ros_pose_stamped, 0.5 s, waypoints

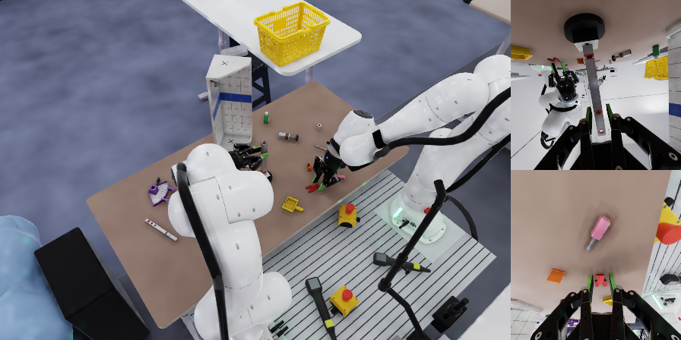R 265 -133 19, 6 34 -94, -98 19 0, 38. L 430 18 160, -12 -98 -18, 99 -12 0, 36. Camera -274 578 1171, 50 -38 -78, -60 -80 0
right_pose: {position: {x: 0.2650, y: -0.1332, z: 0.0191}, orientation: {x: -0.625, y: 0.761, z: 0.112, w: 0.133}}
right_gripper: {position: 0.0379}
left_pose: {position: {x: 0.4302, y: 0.0184, z: 0.1604}, orientation: {x: 0.572, y: 0.511, z: -0.481, w: 0.426}}
left_gripper: {position: 0.0362}

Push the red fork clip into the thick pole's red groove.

right_pose: {position: {x: 0.2662, y: -0.1316, z: 0.0151}, orientation: {x: -0.625, y: 0.761, z: 0.112, w: 0.134}}
right_gripper: {position: 0.0000}
left_pose: {position: {x: 0.4294, y: 0.0140, z: 0.1604}, orientation: {x: 0.572, y: 0.512, z: -0.478, w: 0.427}}
left_gripper: {position: 0.0005}
